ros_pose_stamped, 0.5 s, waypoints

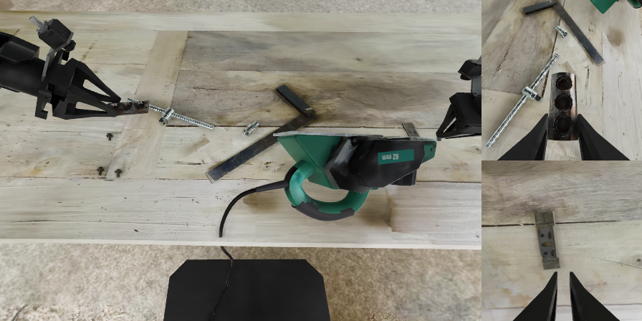R 492 -413 52, 15 -2 -99, -6 -100 1, 13. L 500 258 128, 9 -74 -66, -99 -14 1, 31. Base. Camera 217 24 416, 50 0 -87, 0 -100 0
right_pose: {position: {x: 0.4922, y: -0.4130, z: 0.0518}, orientation: {x: 0.997, y: -0.029, z: 0.073, w: 0.006}}
right_gripper: {position: 0.0129}
left_pose: {position: {x: 0.5002, y: 0.2581, z: 0.1282}, orientation: {x: 0.689, y: -0.599, z: 0.306, w: 0.272}}
left_gripper: {position: 0.0311}
base: {forward: 0.0000, left: 0.0000, turn_left: 0.000}

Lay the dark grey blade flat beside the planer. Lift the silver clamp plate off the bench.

right_pose: {position: {x: 0.4923, y: -0.4145, z: 0.0530}, orientation: {x: 0.997, y: -0.028, z: 0.073, w: 0.003}}
right_gripper: {position: 0.0138}
left_pose: {position: {x: 0.4993, y: 0.2568, z: 0.1289}, orientation: {x: 0.689, y: -0.598, z: 0.305, w: 0.272}}
left_gripper: {position: 0.0182}
